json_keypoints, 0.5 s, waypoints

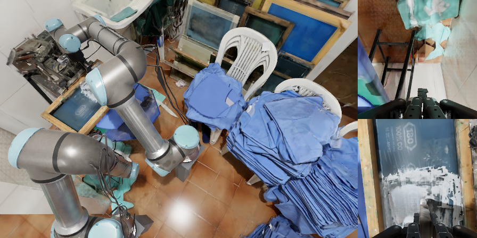R 695 -239 134, -20 0 -98, 98 1 -20, 19. L 482 30 -10, 71 7 -70, -10 100 0, 0. Camera -167 22 1081, 26 -33 -91, -79 -61 0
{"right": {"points": [718.7, -239.3, 251.6, 676.0, -239.4, 137.8, 714.3, -238.8, 130.1]}, "left": {"points": [397.5, 21.5, 74.1, 481.4, 39.6, -10.4, 483.3, 19.7, -10.4]}}

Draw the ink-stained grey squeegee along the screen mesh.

{"right": {"points": [755.4, -236.0, 230.7, 696.9, -236.5, 122.4, 749.0, -235.9, 107.8]}, "left": {"points": [397.4, 21.5, 73.9, 481.5, 39.5, -10.4, 483.4, 19.6, -10.4]}}
